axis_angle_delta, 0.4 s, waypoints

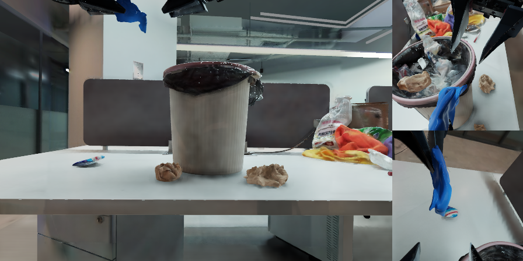R 400 52 362, 32 86 -40, 93 -20 30, 40. L 401 165 365, 27 -91 -33, -96 -23 -14, 5. Camera -47 -18 112, 100 3 -1, 3 -100 2

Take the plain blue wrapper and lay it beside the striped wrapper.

right position: -3.2 -8.2 -3.5; rotation: -0.65 0.72 0.24 6.2; gripper: 4.0
left position: 3.5 10.5 -6.6; rotation: -0.30 0.70 0.64 28.3; gripper: 0.0
